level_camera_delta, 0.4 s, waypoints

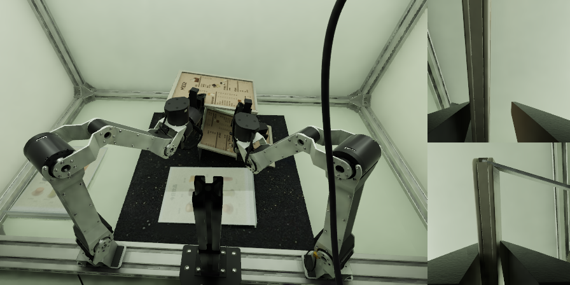R 87 473 589, 3 1 100, -17 99 -1, 10. L -35 454 597, 34 9 93, 10 -99 6, 31. Camera 684, 0 74 67, 100 0 0

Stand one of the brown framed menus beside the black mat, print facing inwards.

R501500501500500500490 L503506505499500501469
